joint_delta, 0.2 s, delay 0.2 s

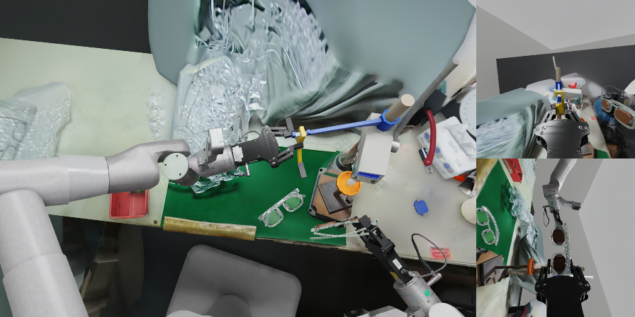R joints 2 92 -50 -116 -38 -12 -51, 345 -193 264, 59 80 8, -8 -4 100, 46. L joints -79 48 114 -101 -77 -42 -4, 468 -13 302, 47 -85 23, -88 -48 1, 21. Camera 195 28 1003, 27 8 -96, 30 -96 0

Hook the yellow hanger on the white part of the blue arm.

R500500500500500500500454 L506497501505503495500490
